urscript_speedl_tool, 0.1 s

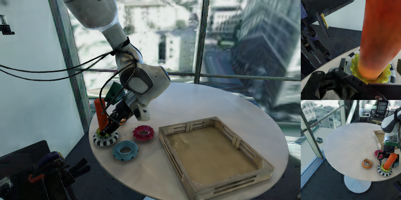R -199 436 562, -73 68 0, 1 1 100, 83. Camera 495, -1 48 88, 100 1 0

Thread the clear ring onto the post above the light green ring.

speedl(in_tool([0.000, -0.002, -0.078, 0.00, 0.00, 0.00]), a=5)
rq_move(15)
